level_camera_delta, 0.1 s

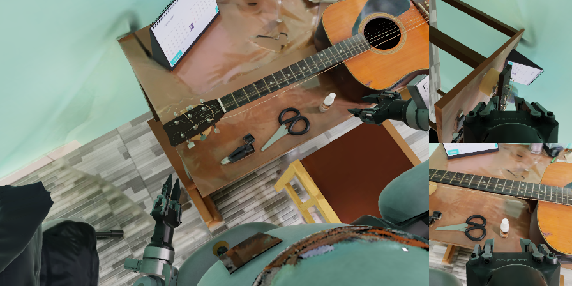R 374 951 394, -37 82 44, 77 1 64, 48. L -109 1017 206, 13 17 98, -47 -85 21, 31. Camera 1111, 0 96 29, 100 0 0

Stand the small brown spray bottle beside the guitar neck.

R501494498500500500499 L500500500500500500501
